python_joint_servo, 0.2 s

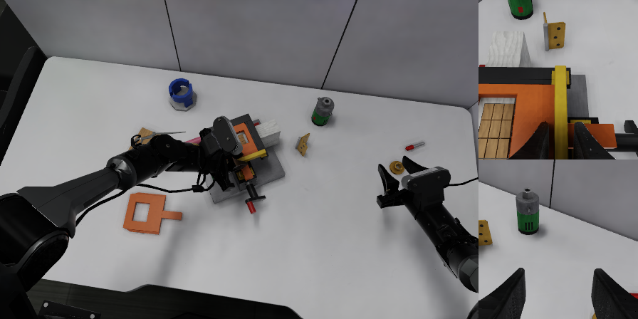R joints -20 107 -45 -63 -48 24, 437 -327 140, 84 38 -39, 44 -89 9, 48. L joints -28 114 -72 -66 25 87, 408 5 116, 35 -61 -71, -85 -52 3, 18. Camera 101 -46 870, 38 6 -92, 16 -99 0
right.servo_j([-0.357, 1.875, -0.780, -1.106, -0.838, 0.427])
right.gripper.move(0.048)
left.servo_j([-0.486, 1.990, -1.257, -1.145, 0.433, 1.513])
left.gripper.move(0.018)

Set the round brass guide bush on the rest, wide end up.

right.servo_j([-0.380, 1.960, -0.830, -1.068, -0.804, 0.424])
left.servo_j([-0.471, 1.942, -1.233, -1.115, 0.453, 1.487])
left.gripper.move(0.017)
